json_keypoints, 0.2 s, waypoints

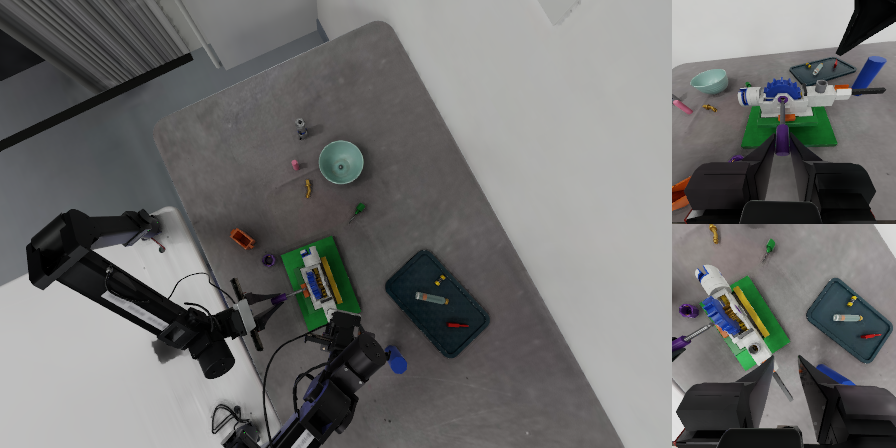R 374 -163 172, 29 20 -94, 76 -64 10, 31. L 242 -33 115, 86 -6 -51, -11 -99 -7, 17. Camera 413 -17 936, 5 10 -99, 88 -47 0
{"right": {"points": [339.3, -187.1, 284.6, 354.7, -146.4, 169.9, 393.3, -178.9, 174.8]}, "left": {"points": [139.5, -25.9, 177.0, 240.2, -51.6, 114.2, 244.4, -15.1, 116.8]}}

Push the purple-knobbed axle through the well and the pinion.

{"right": {"points": [348.4, -208.2, 286.5, 375.2, -172.4, 172.2, 406.9, -212.4, 178.7]}, "left": {"points": [139.0, -25.9, 175.7, 240.6, -43.2, 113.4, 242.9, -23.4, 114.9]}}
